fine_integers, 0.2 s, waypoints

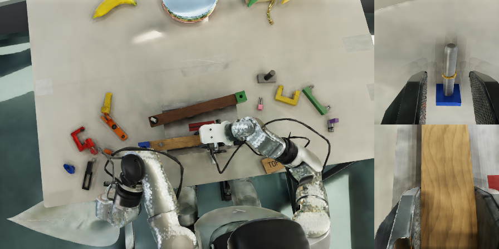R 244 59 81, -3 77 -64, 100 3 -1, 30. L 142 293 25, 30 -7 -95, 22 97 0, 26. Camera 176 101 833, 16 -2 -99, -10 -99 0
24445,5861,8095,-16653,-17139,-7774,2994,14238,29339,2539,3195,28137,-560,2592

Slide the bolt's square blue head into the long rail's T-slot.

24441,5871,8101,-16644,-17147,-7778,0,14536,29237,1769,3207,28135,-553,2566
